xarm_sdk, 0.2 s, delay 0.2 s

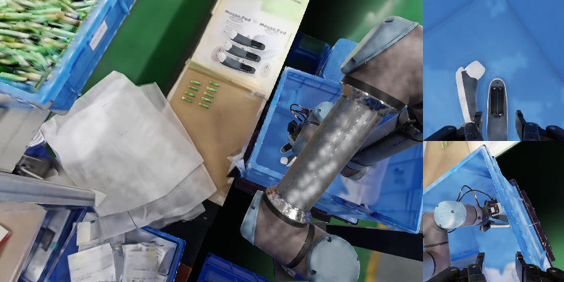R 502 -49 245, -27 35 -90, 64 -63 -44, 42. L 404 146 -152, -2 3 -100, 83 56 0, 46. Camera 103 494 903, 27 1 -96, 1 -100 -1
right.set_servo_cartesian([501.7, -49.3, 245.1, -154.1, -3.2, 43.7])
right.set_gripper_position(412)
left.set_servo_cartesian([404.0, 146.3, -152.5, -179.9, -1.9, 124.0])
left.set_gripper_position(447)

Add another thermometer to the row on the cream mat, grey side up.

right.set_servo_cartesian([502.0, -49.3, 245.3, -154.1, -3.2, 43.8])
right.set_gripper_position(411)
left.set_servo_cartesian([391.6, 164.0, -185.4, -180.0, -1.2, 123.9])
left.set_gripper_position(444)
